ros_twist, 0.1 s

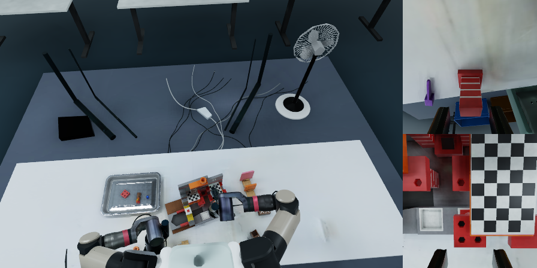R 301 -116 121, 24 6 -97, 26 -96 0, 46. L 93 222 72, -36 9 -93, -24 -97 0, 42. Camera -96 -14 1426, 57 -3 -82, -8 -100 -2

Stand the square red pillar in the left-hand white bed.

right_twist: {linear: {x: 0.000, y: 0.000, z: 0.000}, angular: {x: 0.00, y: 0.00, z: 0.00}}
right_gripper: {position: 0.046}
left_twist: {linear: {x: -0.012, y: 0.003, z: -0.036}, angular: {x: 0.00, y: 0.00, z: 0.00}}
left_gripper: {position: 0.043}
